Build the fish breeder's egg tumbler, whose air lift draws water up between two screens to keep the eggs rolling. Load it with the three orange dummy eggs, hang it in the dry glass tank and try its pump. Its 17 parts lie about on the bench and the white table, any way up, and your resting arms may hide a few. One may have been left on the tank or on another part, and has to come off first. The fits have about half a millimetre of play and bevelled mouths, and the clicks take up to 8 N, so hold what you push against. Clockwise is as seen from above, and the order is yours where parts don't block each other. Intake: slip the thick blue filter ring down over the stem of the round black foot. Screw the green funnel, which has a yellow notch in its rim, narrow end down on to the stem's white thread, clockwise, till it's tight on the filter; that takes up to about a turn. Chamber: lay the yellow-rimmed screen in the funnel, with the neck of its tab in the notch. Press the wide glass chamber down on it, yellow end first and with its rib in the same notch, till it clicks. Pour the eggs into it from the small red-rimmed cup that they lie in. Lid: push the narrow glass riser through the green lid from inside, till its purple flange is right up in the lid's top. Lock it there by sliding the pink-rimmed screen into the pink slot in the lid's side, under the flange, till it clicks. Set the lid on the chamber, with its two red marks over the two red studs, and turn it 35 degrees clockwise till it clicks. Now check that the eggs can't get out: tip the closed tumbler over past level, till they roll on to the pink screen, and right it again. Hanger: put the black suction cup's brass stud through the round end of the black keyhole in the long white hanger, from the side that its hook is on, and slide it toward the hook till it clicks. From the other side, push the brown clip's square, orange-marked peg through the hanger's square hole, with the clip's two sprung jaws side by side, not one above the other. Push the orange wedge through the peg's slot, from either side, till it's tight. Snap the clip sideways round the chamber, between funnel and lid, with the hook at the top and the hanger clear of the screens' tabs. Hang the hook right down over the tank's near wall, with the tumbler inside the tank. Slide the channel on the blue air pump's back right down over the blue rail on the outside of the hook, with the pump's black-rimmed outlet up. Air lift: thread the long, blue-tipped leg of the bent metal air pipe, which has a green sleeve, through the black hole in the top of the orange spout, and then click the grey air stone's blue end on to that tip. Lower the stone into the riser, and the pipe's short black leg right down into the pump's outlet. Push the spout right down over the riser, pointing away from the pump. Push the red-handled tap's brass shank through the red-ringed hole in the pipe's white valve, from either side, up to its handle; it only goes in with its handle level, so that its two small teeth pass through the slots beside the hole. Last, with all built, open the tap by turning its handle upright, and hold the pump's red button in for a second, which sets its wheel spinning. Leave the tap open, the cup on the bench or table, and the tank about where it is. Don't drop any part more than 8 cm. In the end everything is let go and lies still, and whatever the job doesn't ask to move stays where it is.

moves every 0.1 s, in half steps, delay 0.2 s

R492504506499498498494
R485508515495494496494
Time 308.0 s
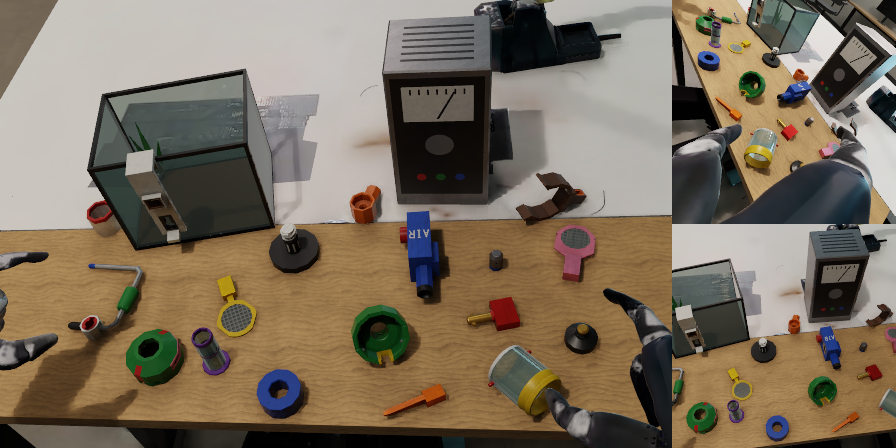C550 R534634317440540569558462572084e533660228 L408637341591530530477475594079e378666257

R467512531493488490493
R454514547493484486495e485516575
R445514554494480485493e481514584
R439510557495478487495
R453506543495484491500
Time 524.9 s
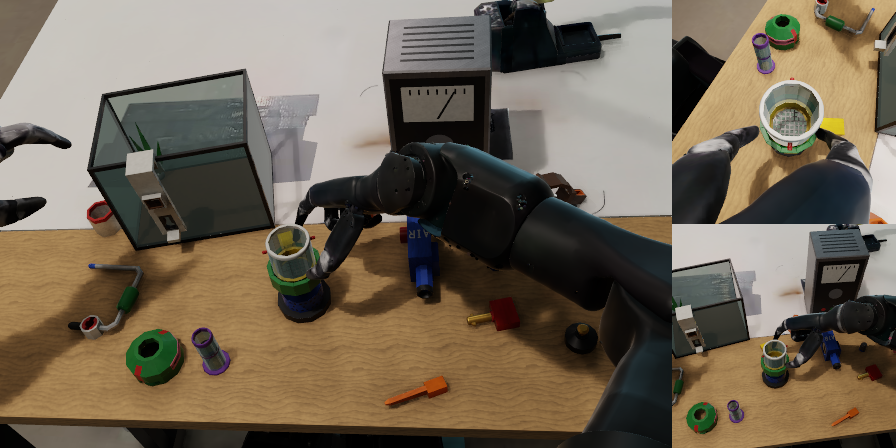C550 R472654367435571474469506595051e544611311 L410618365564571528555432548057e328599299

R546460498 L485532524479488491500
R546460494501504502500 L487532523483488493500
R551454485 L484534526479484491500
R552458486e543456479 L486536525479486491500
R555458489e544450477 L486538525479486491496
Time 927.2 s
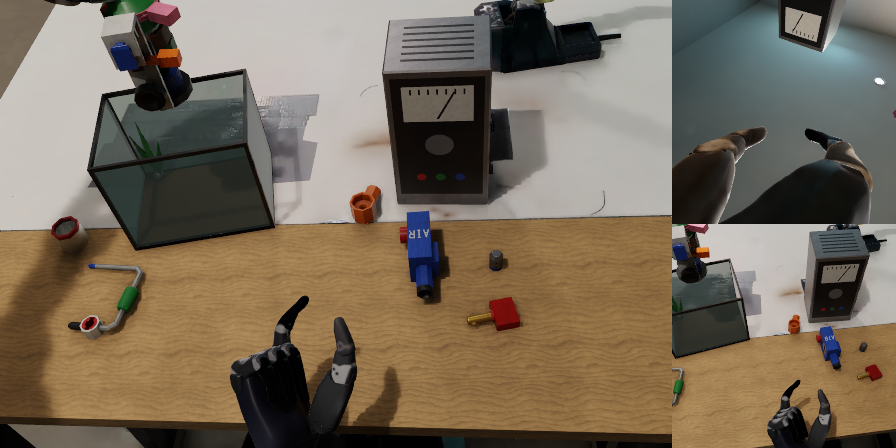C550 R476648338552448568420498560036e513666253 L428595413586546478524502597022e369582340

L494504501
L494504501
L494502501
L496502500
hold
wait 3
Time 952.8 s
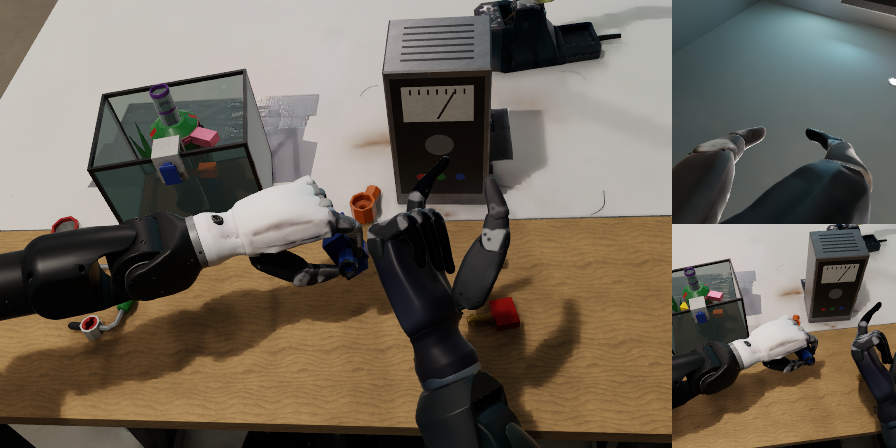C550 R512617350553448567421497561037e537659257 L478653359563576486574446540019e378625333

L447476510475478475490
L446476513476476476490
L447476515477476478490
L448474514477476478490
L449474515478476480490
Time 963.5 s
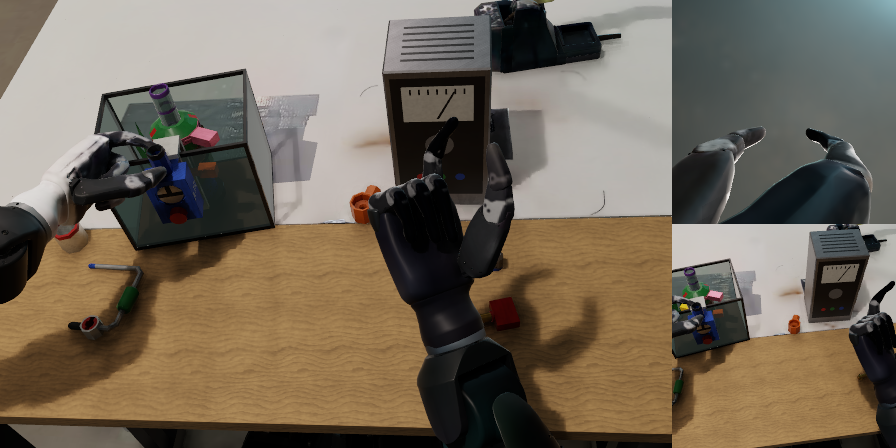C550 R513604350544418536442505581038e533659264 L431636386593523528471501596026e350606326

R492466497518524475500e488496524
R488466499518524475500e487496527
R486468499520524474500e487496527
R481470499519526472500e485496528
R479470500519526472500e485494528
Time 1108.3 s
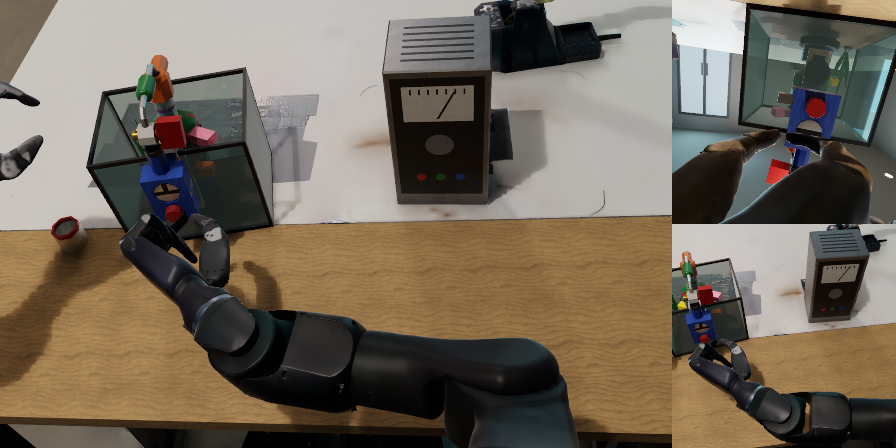C550 R441647373506519598401511504005e518633308 L403617384584535541500424565030e334614302

R562502472490502498505 L500500500501500502507
R566502474492500497509e568474496
R568498471492500497508e572468496
R564494475493500495505
R564492475494500497509
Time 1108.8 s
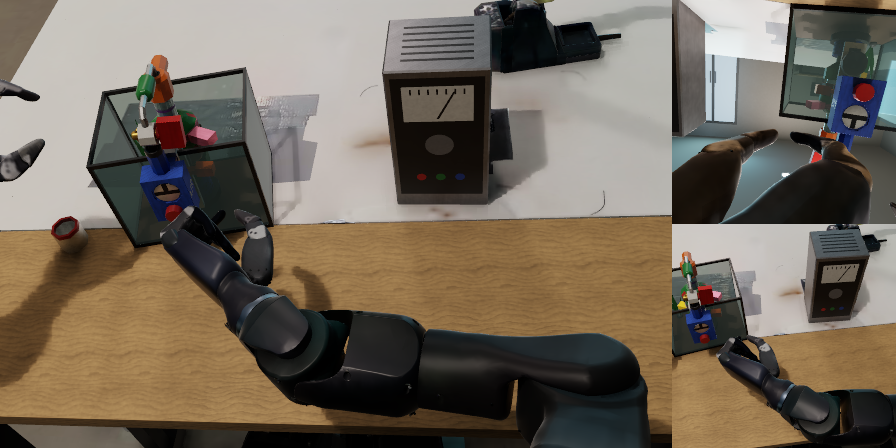C550 R455642368508522597401508506013e532630306 L403617384584535541500424565039e334614302

R567494474494500497509
R566498474493500495506e564466484
R568500475493500495510e566462483
R567492474495498496509
R564494475495500494506
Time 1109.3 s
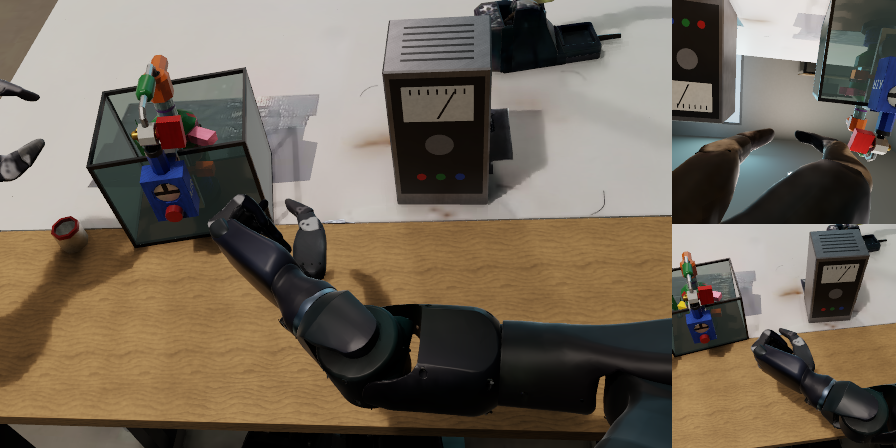C550 R469634363508522597400506507022e547623303 L403617384584535541500424565039e334614302

R566496474495500494509
R567492474495498494509
R566496474495498494506
R568494475495498494508
R569494473495498494507
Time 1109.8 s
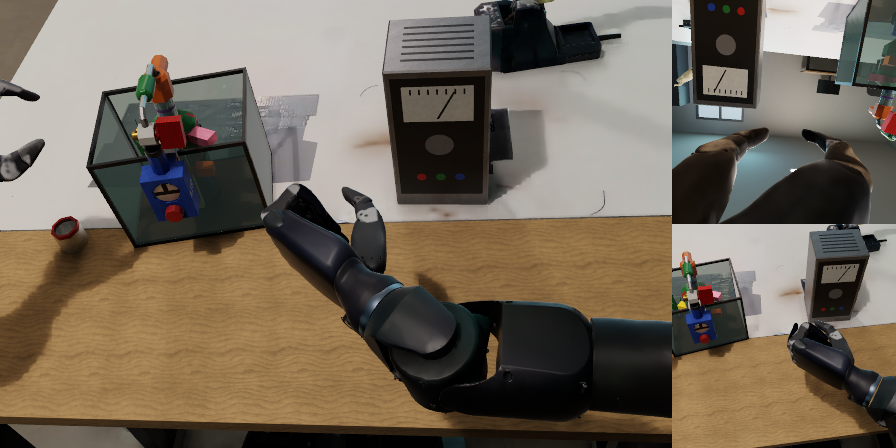C550 R484627359508521597401507507031e561614297 L403617384584535541500424565039e334614302

R567494476495500494505
R567496476494498492505
R567494474494498492500
R568494475494500492500
R560498477494498492500
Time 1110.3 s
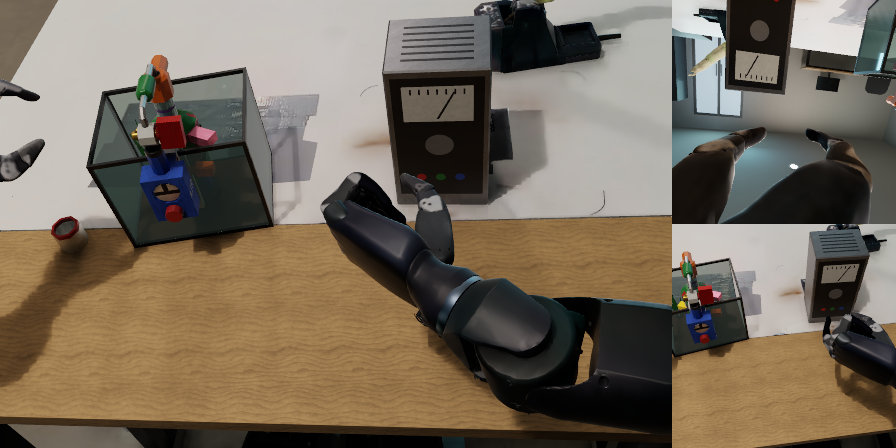C550 R498620354507519598401510505037e573605286 L403617384584535541500424565039e334614302

R551502480495498494500
R541506483493500495500
R532512483493500495500
R524514485493498495500
R519516488491498496500
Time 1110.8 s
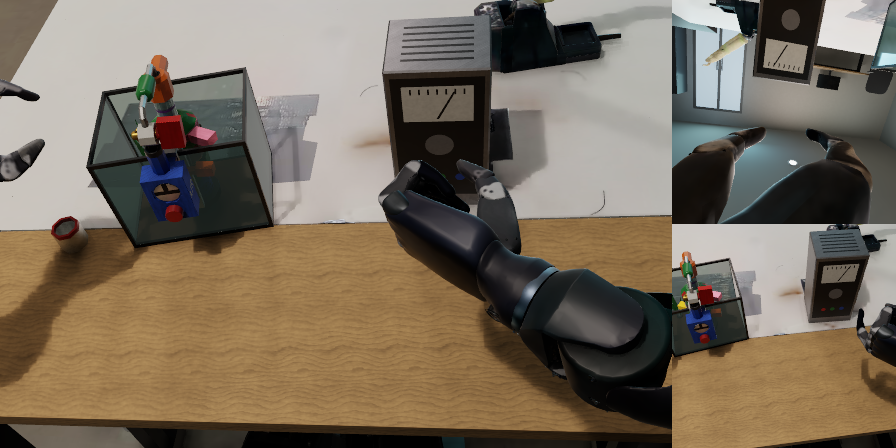C550 R508615351506518598401512504037e580596277 L403617384584535541500424565039e334614302

R517518489492500497500
R517516489492500497500
R514518488492498497500
R517518489492498497500
R512520489492498497500
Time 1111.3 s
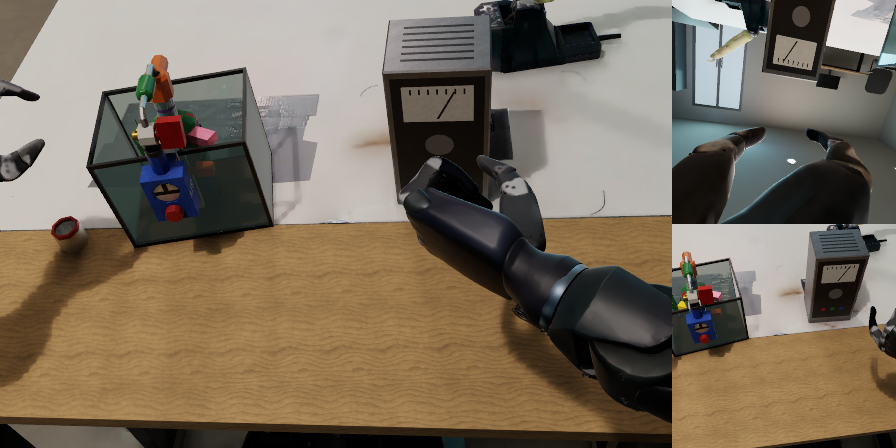C550 R512613350506517598401514503037e582593273 L403617384584535541500424565039e334614302

R509524491490500498500
R503526494490500498500
R501526493490500498500
R501526493490500498500
R501526493490500498500
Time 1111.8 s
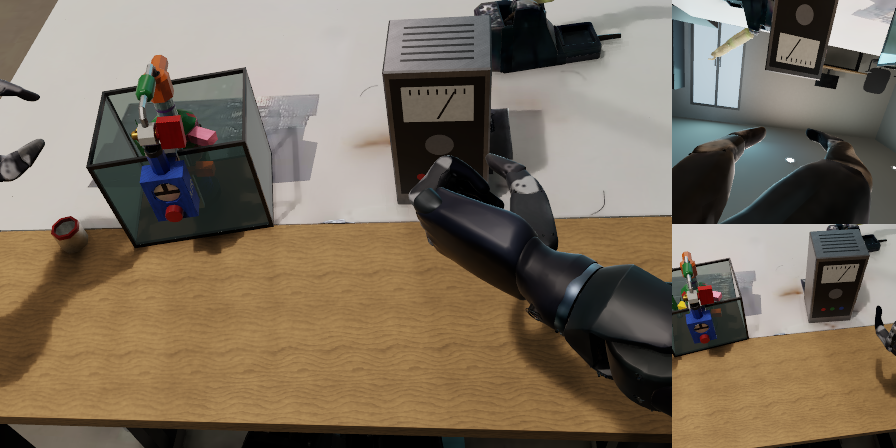C550 R513612349505517598401514503037e583592271 L403617384584535541500424565039e334614302

R500520496493500499500
R500514496
R500510496
R499506498
hold
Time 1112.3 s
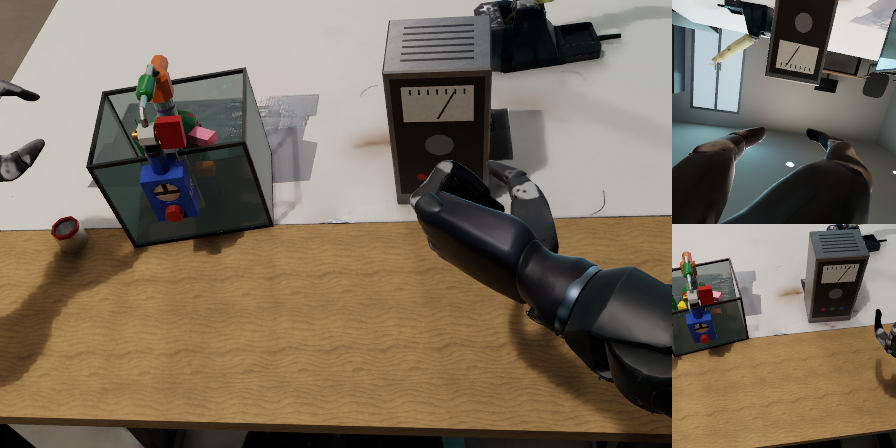C550 R513614349505520598401514502037e583592271 L403617384584535541500424565039e334614302

hold
hold
hold
hold
hold
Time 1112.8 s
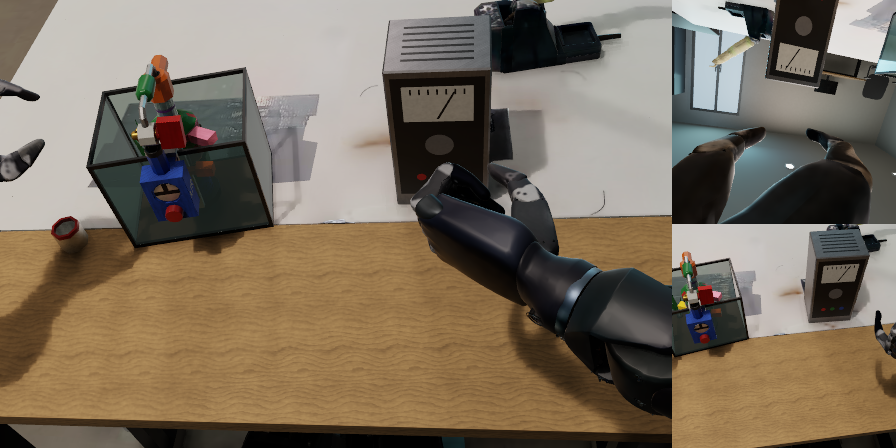C550 R514615349505520598401515503037e583592271 L403617384584535541500424565039e334614302

hold
hold
hold
hold
hold
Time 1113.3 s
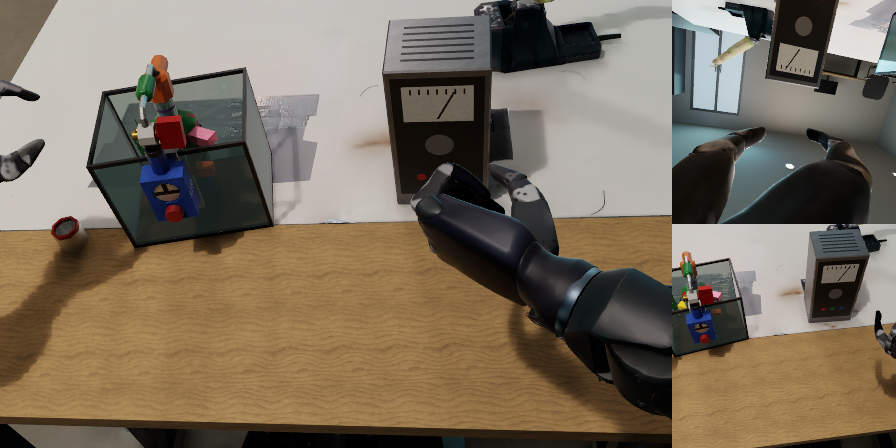C550 R514615349505520598401515503037e583592271 L403617384584535541500424565039e334614302

hold
hold
hold
hold
hold
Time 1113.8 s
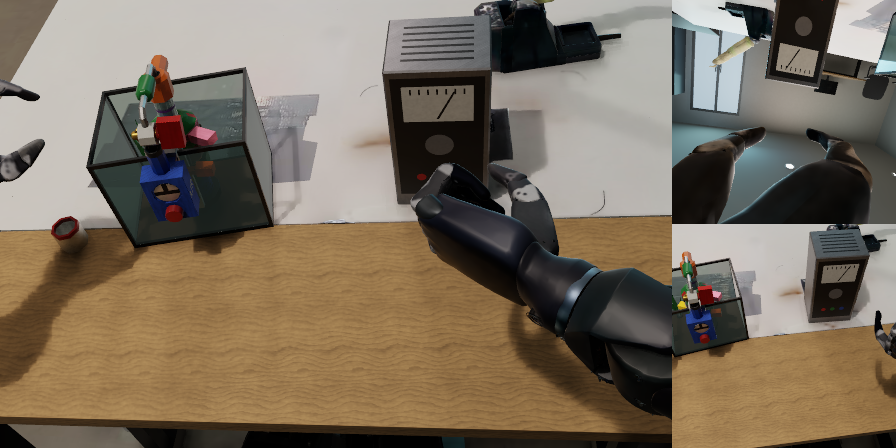C550 R514615349505520598401515503037e583592271 L403617384584535541500424565039e334614302

done
